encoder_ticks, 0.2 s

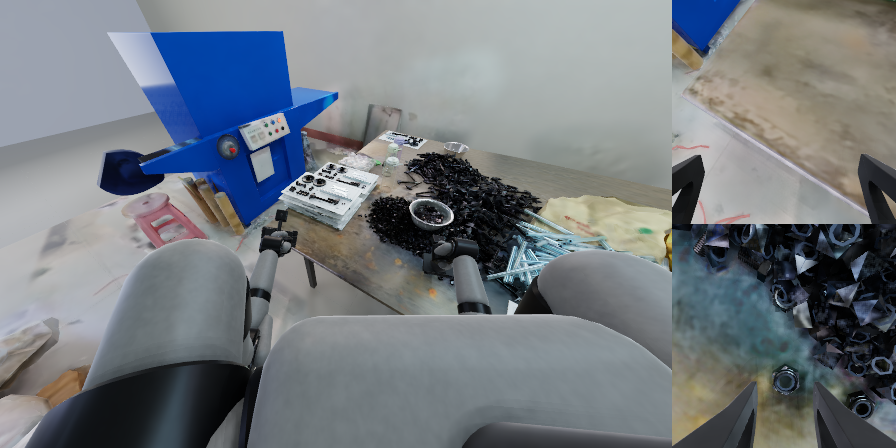R joints 14 11 14 -112 13 80 3, 445 -305 28, 30 -7 -95, -22 -98 0, 32. L joints 5 15 1 -97 0 39 0, 594 294 73, 75 15 -64, 0 -97 -23, 89. Torso joints 669. Base. Camera 65 60 685, 70 0 -72, -1 -100 0
2206,2168,2206,770,2191,2958,2081,32,2108,2220,2060,944,2045,2493,2044,89,669,0,0,2048

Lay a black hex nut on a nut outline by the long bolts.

2201,2168,2204,786,2188,2945,2079,32,2108,2220,2060,944,2045,2493,2044,89,669,0,0,2048
